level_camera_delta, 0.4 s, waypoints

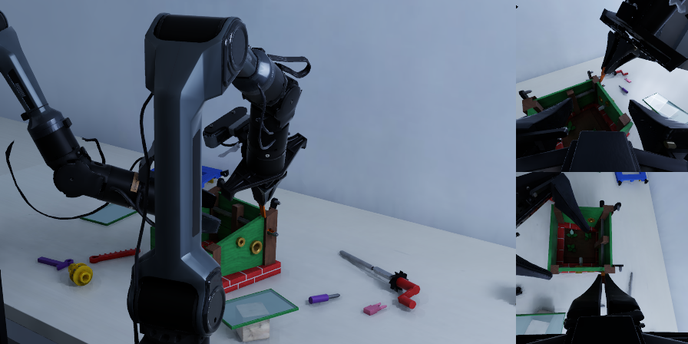R 6 428 1214, -6 86 50, 71 -32 63, 6. L -78 457 1218, 94 33 11, 12 1 -99, 99. Camera 577, 0 31 95, 100 0 0

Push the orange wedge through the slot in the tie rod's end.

R505514498496502500494 L500500500500500500501
